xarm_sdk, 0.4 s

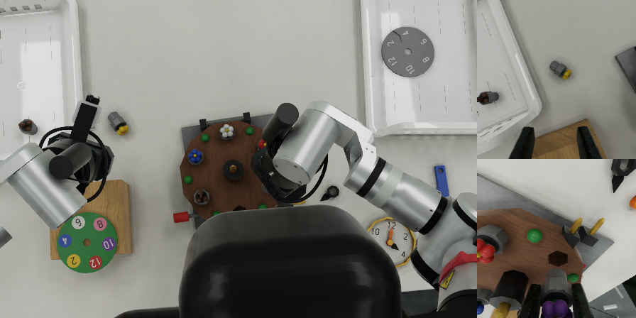R 281 -62 114, -12 20 -97, -84 -54 -1, 30. L 361 277 160, 40 -5 -92, -35 -93 -10, 41. Camera 134 10 1181, 18 -1 -98, -7 -100 0
right.set_servo_cartesian([281.3, -61.8, 113.7, -179.6, 13.8, -57.1])
right.set_gripper_position(285)
left.set_servo_cartesian([361.1, 277.2, 159.9, -173.5, -22.8, -23.3])
left.set_gripper_position(391)

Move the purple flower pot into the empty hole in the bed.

right.set_servo_cartesian([284.2, -69.0, 112.8, -180.0, 13.8, -58.6])
right.set_gripper_position(0)
left.set_servo_cartesian([302.6, 172.7, 164.4, -178.1, -30.8, -33.6])
left.set_gripper_position(404)
